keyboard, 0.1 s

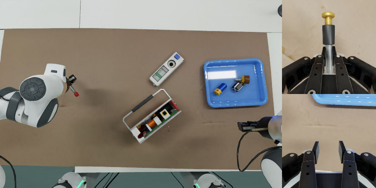R 430 646 -55, 0 100 0, 100 0 9, 38. L -375 769 135, -16 96 21, 79 0 62, 14. Camera 867, 0 99 11, 100 0 0

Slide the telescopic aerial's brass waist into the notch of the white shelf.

L> x14
